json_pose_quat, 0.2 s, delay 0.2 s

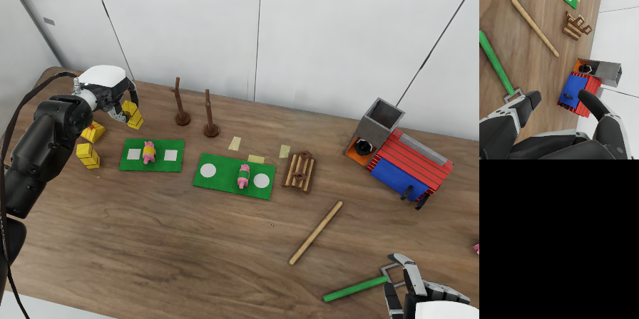R 328 -260 173, 73 19 -65, 64 14 76, 44, tips -10 123 180, -8 188 174, -12 129 110, -34 125 105, -51 127 109. L 599 323 83, -5 -28 -96, 99 -14 -1, 27, tips 53 132 170, 48 181 163, 41 132 105, 62 129 97, 78 128 96. Camera 169 -42 764, 46 10 -88, 22 -98 0
{"right": {"position": [0.328, -0.260, 0.173], "rotation": [0.252, 0.564, 0.713, 0.333], "gripper": 0.044, "thumb": [-0.010, 0.123, 0.180], "index": [-0.008, 0.188, 0.174], "middle": [-0.012, 0.129, 0.110], "ring": [-0.034, 0.125, 0.105], "little": [-0.051, 0.127, 0.109]}, "left": {"position": [0.599, 0.323, 0.083], "rotation": [0.092, 0.748, 0.648, -0.114], "gripper": 0.027, "thumb": [0.053, 0.132, 0.170], "index": [0.048, 0.181, 0.163], "middle": [0.041, 0.132, 0.105], "ring": [0.062, 0.129, 0.097], "little": [0.078, 0.128, 0.096]}}

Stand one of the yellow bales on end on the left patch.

{"right": {"rotation": [0.253, 0.564, 0.713, 0.332], "gripper": 0.050, "index": [-0.007, 0.187, 0.174]}, "left": {"position": [0.554, 0.317, 0.079], "rotation": [0.083, 0.705, 0.695, -0.112], "gripper": 0.012}}
